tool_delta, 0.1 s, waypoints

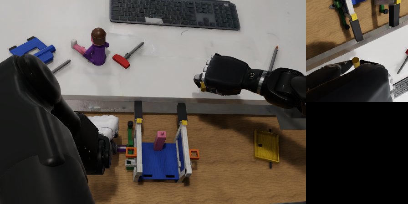R 222 657 527, -27 94 23, -92 -32 23, 12, tips -22 95 165, -22 132 173, -27 102 120, -46 104 116, -64 103 111. L 16 776 420, 30 95 7, -9 -5 99, 20, tips -5 93 164, -5 136 174, 7 99 121, 26 105 118, 44 109 116. Camera 713, 12 81 58, 99 -14 0

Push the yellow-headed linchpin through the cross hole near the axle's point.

R509493494495512513488t500500500i500500500 L500501499500500500505t500501500i500500500m500500500l500500500
